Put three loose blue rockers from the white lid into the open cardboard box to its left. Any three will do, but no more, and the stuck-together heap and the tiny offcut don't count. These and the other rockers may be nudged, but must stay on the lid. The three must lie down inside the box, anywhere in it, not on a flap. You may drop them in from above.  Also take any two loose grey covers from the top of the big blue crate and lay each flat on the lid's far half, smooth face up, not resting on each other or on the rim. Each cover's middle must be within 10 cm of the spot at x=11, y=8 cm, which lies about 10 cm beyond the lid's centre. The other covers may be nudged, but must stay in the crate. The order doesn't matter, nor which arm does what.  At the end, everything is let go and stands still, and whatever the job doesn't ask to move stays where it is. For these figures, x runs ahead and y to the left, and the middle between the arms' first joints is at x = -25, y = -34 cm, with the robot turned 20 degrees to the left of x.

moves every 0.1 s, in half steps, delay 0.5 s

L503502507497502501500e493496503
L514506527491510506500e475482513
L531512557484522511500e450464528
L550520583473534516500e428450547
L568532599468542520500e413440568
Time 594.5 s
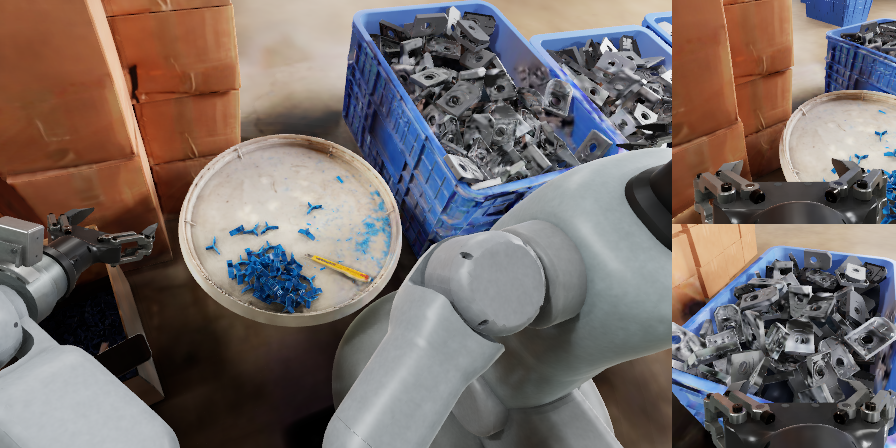C556 R683652428446561559575502566097e727615294 L441647349514557581598502482097e501621237

L590544608466550524500e408434587
L608560607464554524500e407434607
L624570603463558526500e413438628
L639580591465562525500e424448641
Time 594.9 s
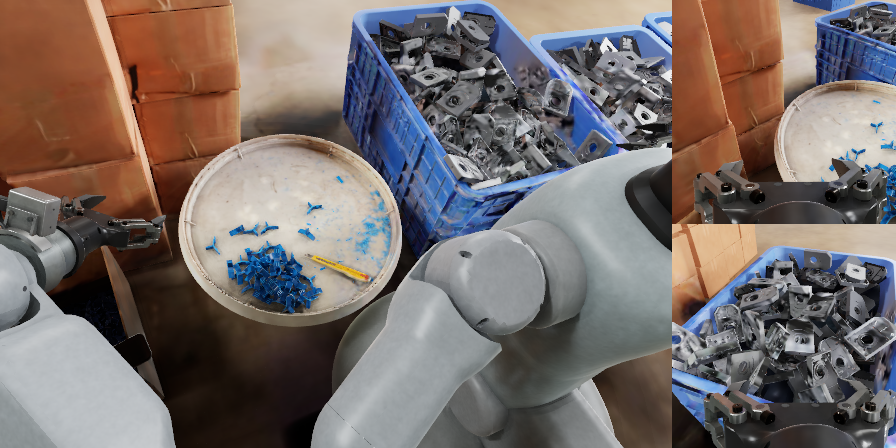C556 R683652428446561559575502566097e727615294 L445649359519567572595507469097e492615243

L648586576471562524500e440460649
L650586558475560522500e456474650
L647580540478558520500e471486645
L636574524482552514500e484494631
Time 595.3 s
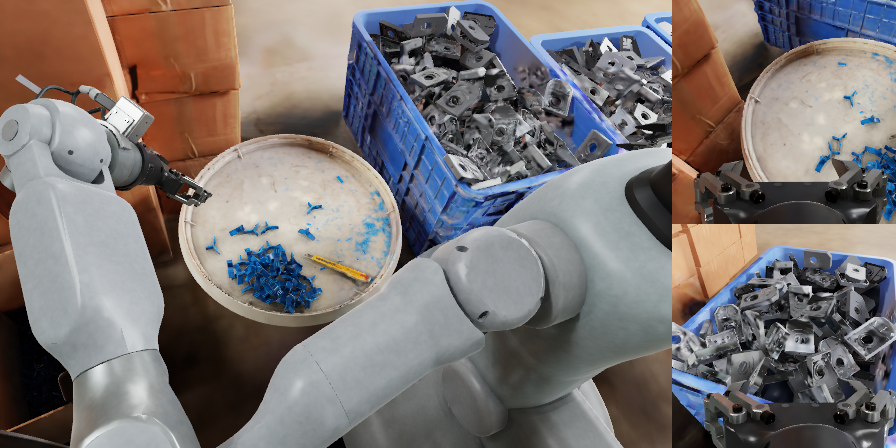C556 R683652428446561559575502566097e727615294 L465659381527586544575510435097e475603263

L617562512486544510500e495502610
L588546506490532508500e500506583
L555528499495518504500e503504549
L523512498497508501500e501502517
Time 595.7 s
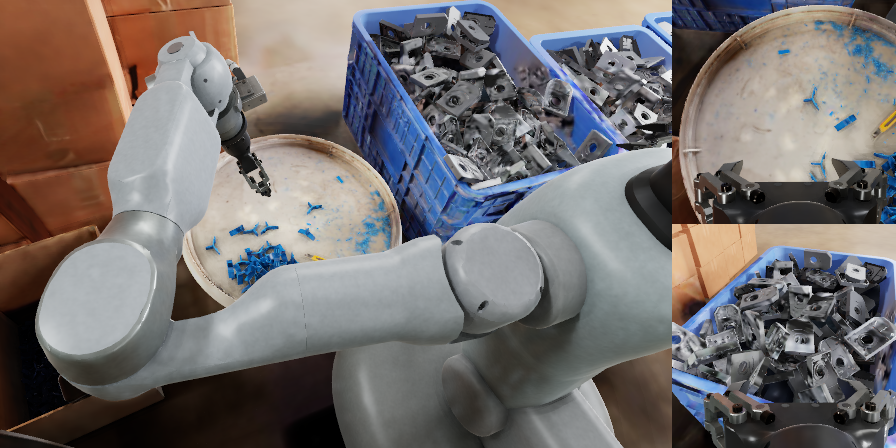C556 R683652428446561559575502566097e727615294 L494676394524596516540505408097e465597291

L504504498
hold
hold
hold
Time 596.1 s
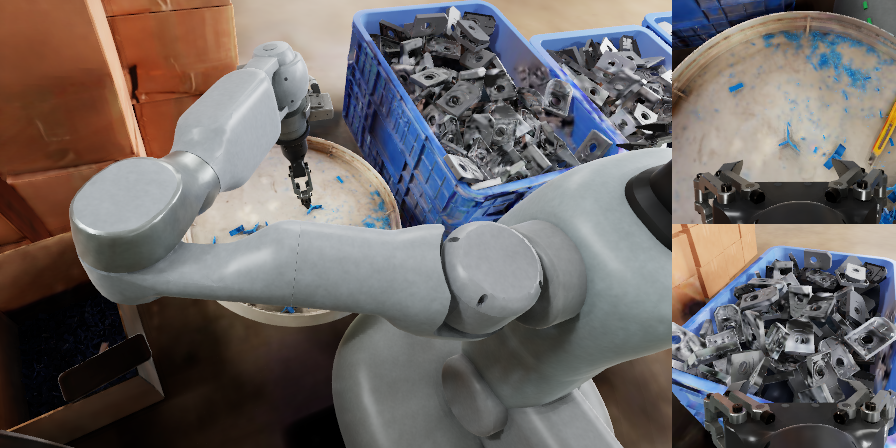C556 R683652428446561559575502566097e727615294 L512685396521598504517500402097e464596309

L508512503500500500460
L517522503500502500460
L521530504500502500460
L522530502500502500460
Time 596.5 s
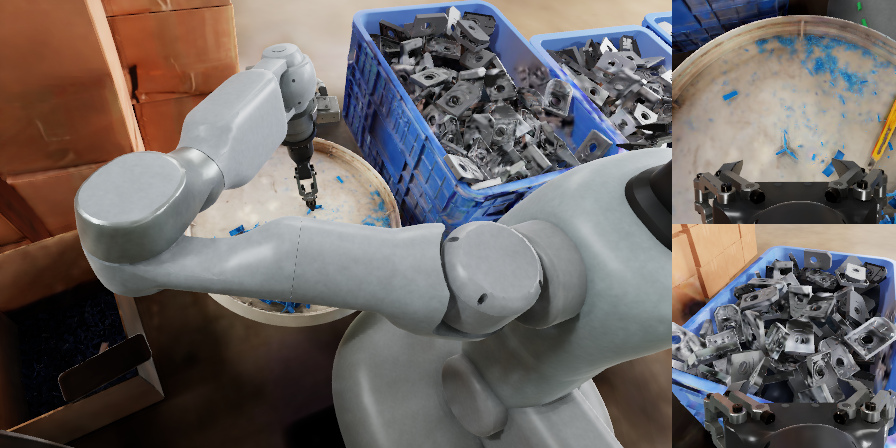C556 R683652428446561559575502566097e727615294 L513686395521598503517500401097e464597311

L519530500500502500467
L517530499500502500480e503494518
L510530499498502499493e502492515
L504524500
